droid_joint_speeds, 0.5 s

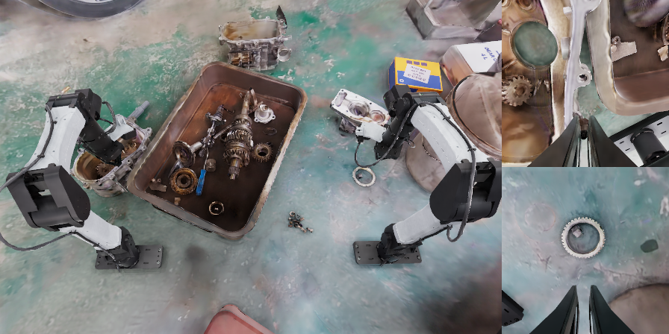R joints 3 91 77 -77 0 -60, 272 -388 151, -1 0 -100, 89 -46 -1, 13. L joints 9 91 81 -83 3 42, 260 433 164, -6 -6 -100, -54 -84 8, 10. Camera -170 23 928, 47 0 -88, -2 -100 0

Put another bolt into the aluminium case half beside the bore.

[0.00, 0.00, 0.00, 0.00, 0.00, 0.00, 0.89, 0.27, 0.44, 0.08, 0.02, -0.16, 0.23, 1.00]
